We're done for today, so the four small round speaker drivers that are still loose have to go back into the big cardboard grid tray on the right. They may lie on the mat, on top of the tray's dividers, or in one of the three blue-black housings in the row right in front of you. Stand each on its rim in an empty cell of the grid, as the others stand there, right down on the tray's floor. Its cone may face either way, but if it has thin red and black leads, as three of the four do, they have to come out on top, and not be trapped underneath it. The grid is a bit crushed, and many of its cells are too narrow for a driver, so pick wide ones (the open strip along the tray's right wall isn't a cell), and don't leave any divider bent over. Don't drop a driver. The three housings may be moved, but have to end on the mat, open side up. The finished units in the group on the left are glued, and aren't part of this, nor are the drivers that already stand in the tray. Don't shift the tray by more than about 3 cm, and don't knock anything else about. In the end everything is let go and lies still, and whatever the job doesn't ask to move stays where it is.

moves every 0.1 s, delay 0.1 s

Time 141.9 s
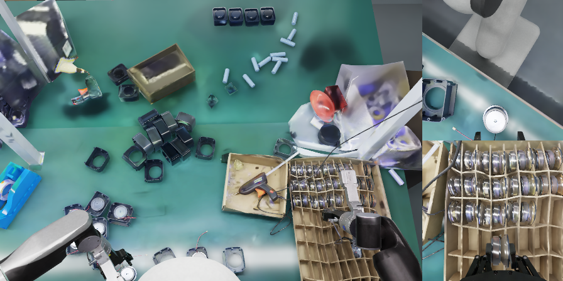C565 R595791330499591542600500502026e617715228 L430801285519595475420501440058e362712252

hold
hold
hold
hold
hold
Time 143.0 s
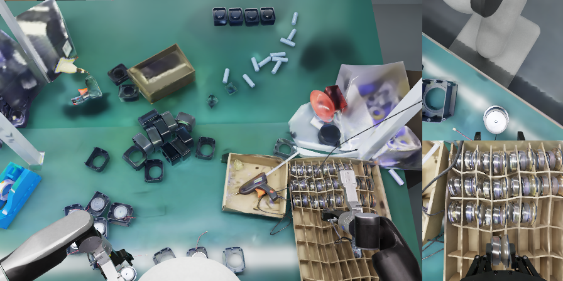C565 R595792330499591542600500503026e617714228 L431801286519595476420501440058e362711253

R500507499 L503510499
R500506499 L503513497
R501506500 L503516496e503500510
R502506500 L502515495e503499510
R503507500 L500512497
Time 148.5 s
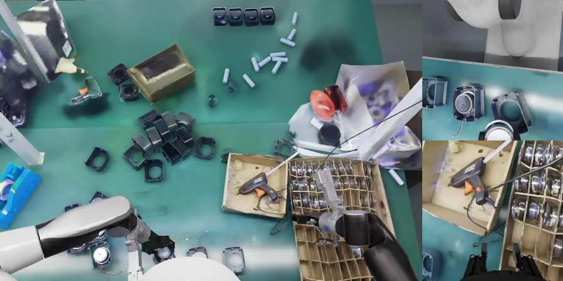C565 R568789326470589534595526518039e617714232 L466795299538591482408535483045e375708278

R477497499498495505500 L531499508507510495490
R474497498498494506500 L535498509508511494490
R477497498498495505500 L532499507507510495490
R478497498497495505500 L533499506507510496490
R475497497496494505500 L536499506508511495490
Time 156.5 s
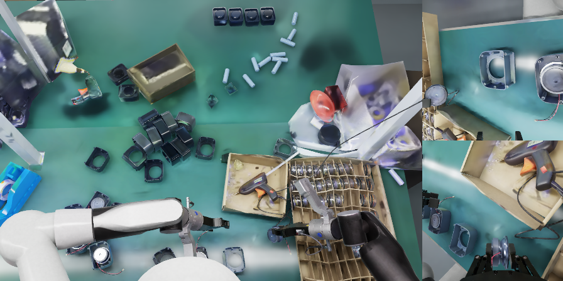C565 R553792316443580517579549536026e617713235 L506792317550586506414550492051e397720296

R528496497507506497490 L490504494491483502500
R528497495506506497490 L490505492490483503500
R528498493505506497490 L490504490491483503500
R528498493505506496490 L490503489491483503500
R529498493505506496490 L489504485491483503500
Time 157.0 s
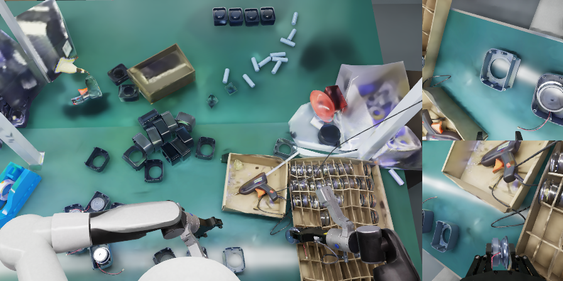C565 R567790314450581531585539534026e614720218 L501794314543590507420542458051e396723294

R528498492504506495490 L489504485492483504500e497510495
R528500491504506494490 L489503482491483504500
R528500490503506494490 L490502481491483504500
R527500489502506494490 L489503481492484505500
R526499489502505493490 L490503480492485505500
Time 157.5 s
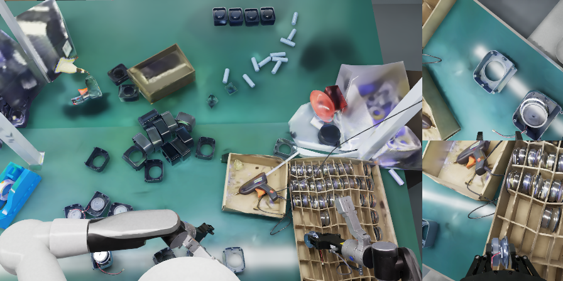C565 R581790310462583541592528528026e609721206 L495796307534594506436528429051e395726293

R524500489501505492490 L491502480491485505500
R520500489500505493490 L493501483492487505500
R514500492500504495490 L496500488495491503500e503495504
R512501493500503494490 L497500489496492503500e503494504
R511501493499503493490 L495500492496492504500
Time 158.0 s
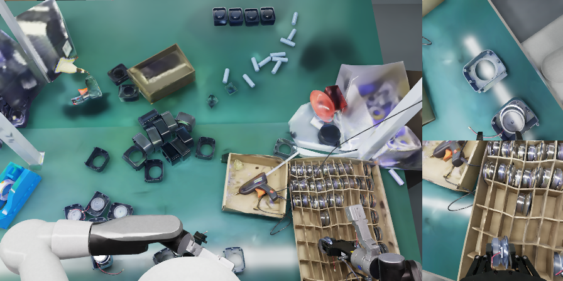C565 R589789306474586544596518522026e605720199 L491797300527596501452515414051e396727293

R509501493499503494490 L497500491496493503500
R508500495500502495490 L498500493496494502500
R507502495499502495490 L498501493496495502500
R507503495498503494490 L498501494496494503500
R505503495499503494490 L498501494495493504500e507487508
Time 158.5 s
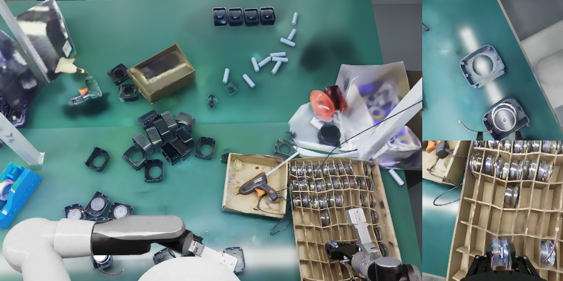C565 R594790303486589544598507518026e604721196 L488797297521598498464506407051e398727294

R504503495499503494490 L499500494495492503500e510465515
R503503496499502496490 L497499501499495503500
L497499504
hold
hold
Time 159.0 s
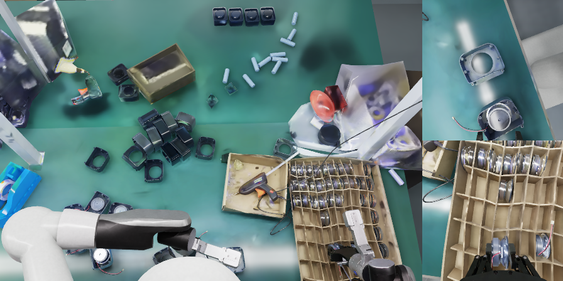C565 R595791302493590543599501515026e603722195 L488797296517598495472500404051e401718298

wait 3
R500503500 L501504498501500502500
R499506501 L503507497502500505500
R500507501 L504508498502501506500
R501507500 L504508500503502506500
R501506500 L503512499502501504500e520487507
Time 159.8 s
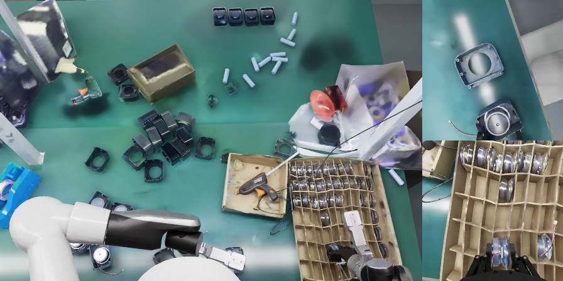C565 R595793302493590543599500515026e603722195 L489799294511599496472500404051e408713302

R501506500 L502515500e514493504
R502506500 L500515501
R502507500 L500513500
R502507500 L501511498
R501508500 L502510498e509491503
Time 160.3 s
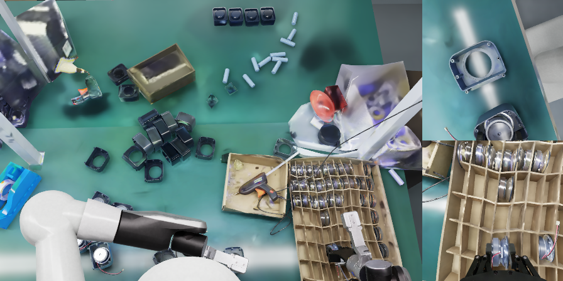C565 R596795302493590543599500515026e603722196 L490805295508600498471501404051e413711303

R501510499 L502509498e511485503
R501511500 L500506502
R501508500 L500504501
R500506500 L500502500e507488501
R500506500 L501502500e509484502
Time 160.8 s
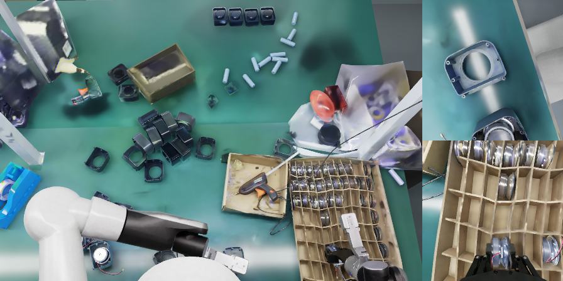C565 R596800302493590543599500515026e603722197 L490809294509600497472500404051e417707304

R500508500 L500501503
R500506500
R500505500 L500500500499500500479
R500506500 L501500500499500500479e507487501
R500505500 L501500500500500500485e509485501
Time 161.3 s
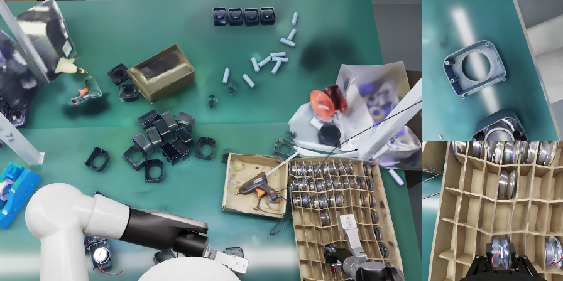C565 R596803302494590543599500515026e604723197 L490810294508600497472499404045e419704305

R500503500 L500500500501501500486
L500500500500500499486
hold
hold
hold
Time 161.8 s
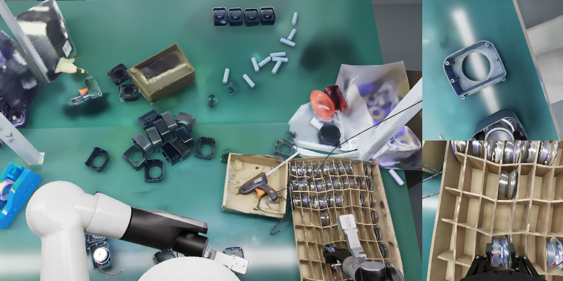C565 R596803302494590543599500515026e604723197 L490810294509600497471500404045e421701305

hold
hold
hold
hold
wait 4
R501501500500500500515
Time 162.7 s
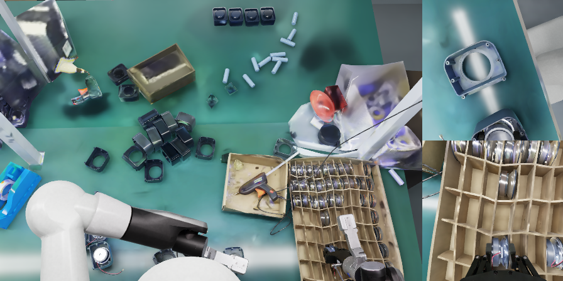C565 R596803302494590543599500515026e604723197 L490810294509600497471500404045e421700305

R501501500500500500515
R501502499499500500512
R500502498
hold
hold
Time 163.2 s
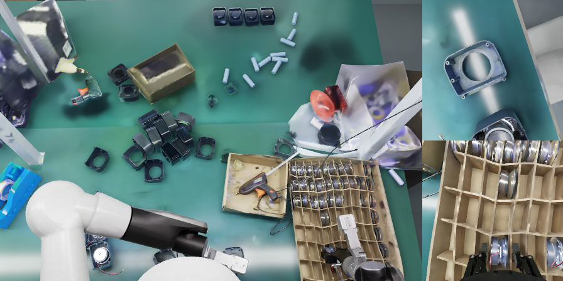C565 R596804302494590543599500515039e604723197 L490810294509600497471500404045e421700305

hold
R500493500 L500495500
R500486500 L500490500
R499477501 L500482500
R500472500 L500476501e500476497
R496475506502498503500 L504474506503503498490e500470495
R491482511503496507500 L506475511505507496490
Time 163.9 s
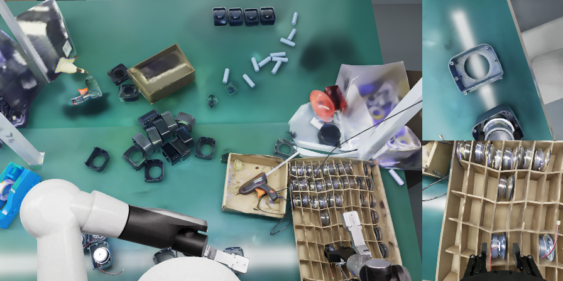C565 R595795302492590543599501515039e604722197 L491802294509600497471500404045e420694304

R487488515502495509500 L509480512507510494490
R484491517502495510500 L511482515508511493490
R479492519502494510500 L513485515509512493490
R477493519501494510500 L514487518510513493490
R473494519500494510500 L516489518510514493490
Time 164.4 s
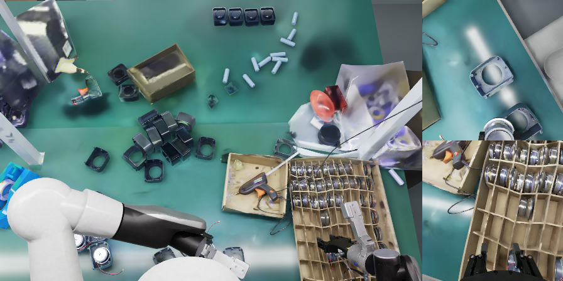C565 R587789309473586543595518524039e608721203 L497793301521597508454517413045e419684302

R472494519500494509500 L516490519510514493490
R470493518500493509500 L517491518510515493490
R469493518499493509500 L518492519511515494490
R468493517498493508500 L519492519511515494490
R468492517497493507500 L520492519511515494490e500503501
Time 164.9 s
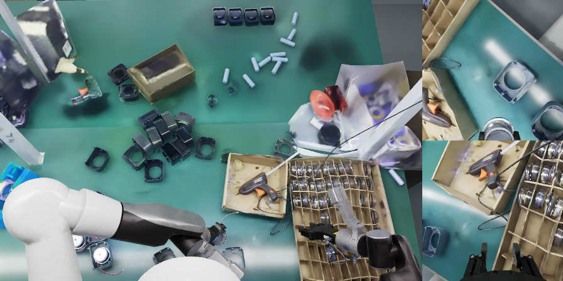C565 R571786318454580538588535533039e613720216 L506789310537591517436538433045e420680300

R469491516497493507500 L519493519511514495490e499505502
R469491515497493506500 L519494516510514494490
R469490513495494505500 L519494515511515494490
R470489512494494504500 L518494514511515495490
R473488510494493504500 L518493512512515495490
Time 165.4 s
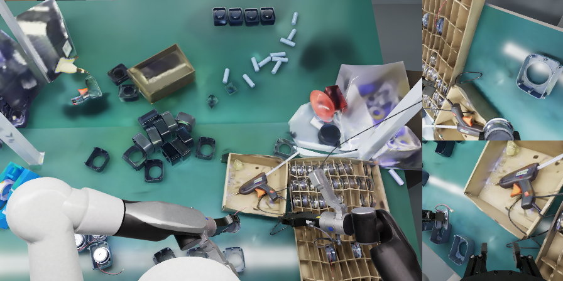C565 R556782324441576528579547539039e617715232 L515786317550584522427555459045e421680301

R474488509493493503500 L517494511512514495490e498510503
R476487507492494502500 L515495507512514496490e496513504
R480488505493495500500 L513496505510511496490
R487492503495497500500 L509496503507508497490
R490492503496497499500 L507498502507507498490
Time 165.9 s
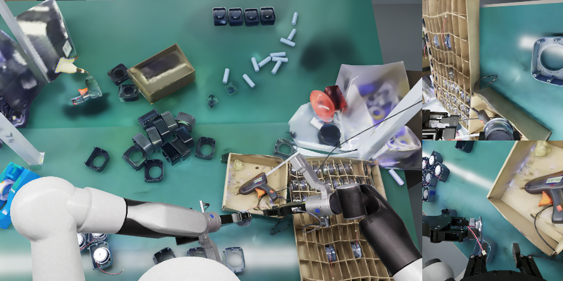C565 R544776327435575511572557539039e617705250 L524782322563574525425566491045e422683302

R492492502495498499500 L507498502507508498490e495510503
R492492502495498499500 L506498501507507498490e493512503
R494494502496498499500 L505498502505504498490
R496496502 L504498501503502499490
R497496501497499499500 L503498500504504499490
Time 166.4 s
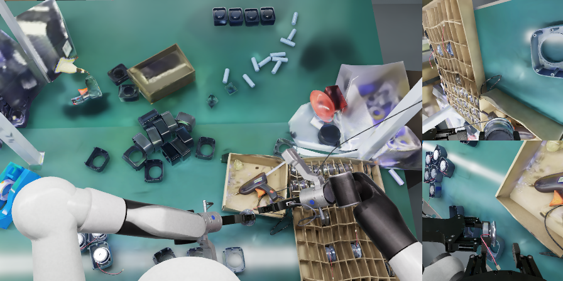C565 R539772327435576502571560537039e614701258 L527782322568569525427568509045e421686302

R496495500495499499500 L504498500506506498490e493509502
R495494501495498498500 L503498500507506498490e492511502
R496494501495498498500 L503498499506505497490
R497496502497499499500e494486511 L503498499504504498490
R499498502e496489505
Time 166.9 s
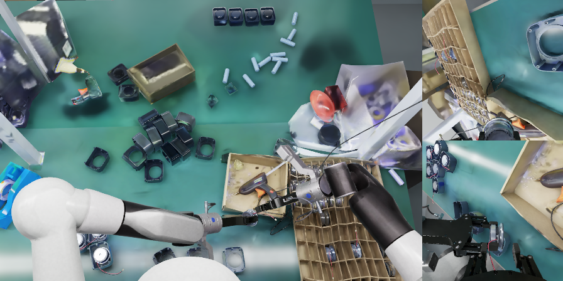C565 R537770327437577494572562533039e612698263 L529781322572565525431568523045e420688303

R501498501 Le497505501
R500498501 Le497505501
hold
hold
hold
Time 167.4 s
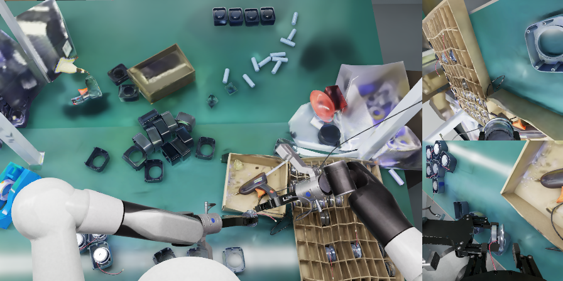C565 R537769327437577493572561533039e611695265 L529781321572565524431568524045e420689303

R495504498
R490509496
R488513495
R490513496
R492511497
R493509497
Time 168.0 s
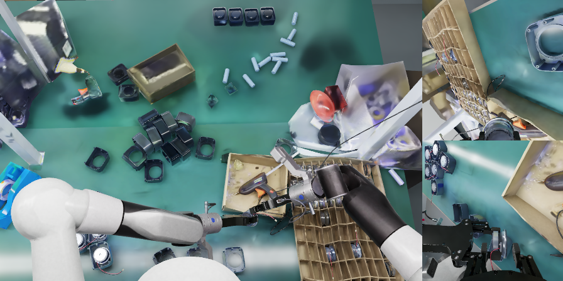C565 R533773327437577494572561533039e611695266 L529781322572565524431568524045e419689303

R494508497
R495507497
R495507498e497496505
R496504498e497496504
R496503498
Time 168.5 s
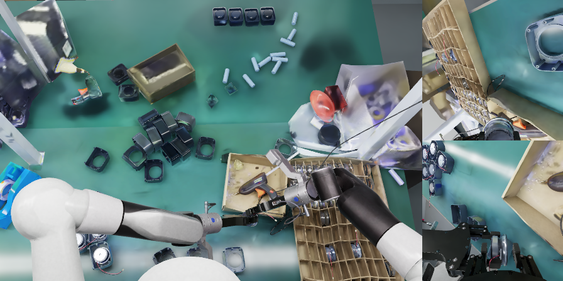C565 R530777326437577494572561533039e610695268 L529781322572565524431568524045e419689303

R496504499
R497505498
R498503498500499500470
R499501499500499500470
R499500499500500500480
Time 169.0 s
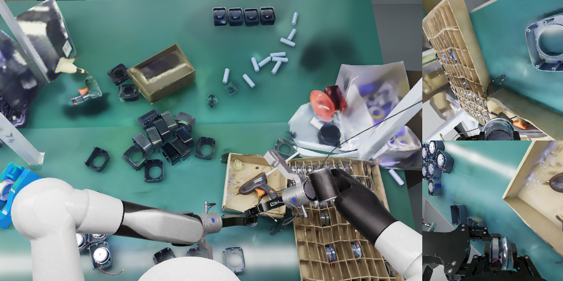C565 R529778326437577494572561533030e609694269 L529781322572565524431568524045e419689303

R499500499500500500485
R499500499500500500485
R499500499500500500485
hold
hold
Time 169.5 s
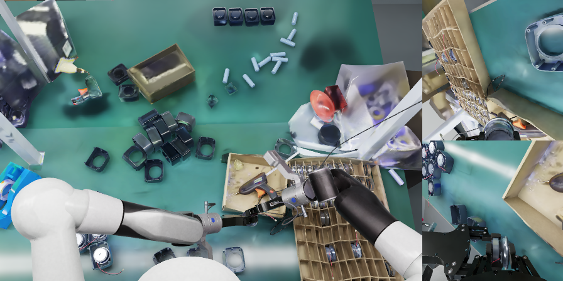C565 R529778326437577494572561533026e609694270 L529781322572565524431568524045e419689303

hold
hold
L500500500500500500514
L500500500500500500508
L500500500500500500505
R502500501
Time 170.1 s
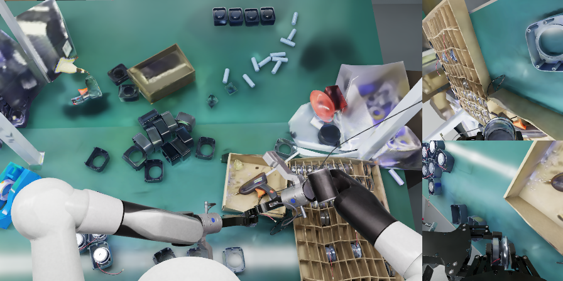C565 R529778326437577493572561533026e609694269 L529781322572564524431569524053e419689303

R502500501
hold
R503502502 L495497498
R505504503 L491493497
R516505505503503496490 L484491499
R525506507505507492490 L480492501499502500500
R532504507507509491490 L477492502e472498492
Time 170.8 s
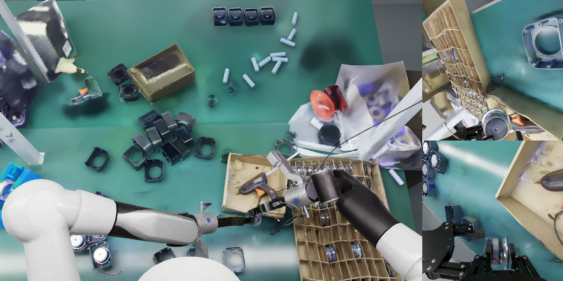C565 R532780327439579496574559533026e610695268 L526778321573564524431569524052e416687302

R534502506507509490490 L476492502499501500500e471500491
R526501505505507493490 L482494500
R525500504505507493490 L483495499
R532503504505508490490 L481495498
R532503503504507491490 L480495499e476502490
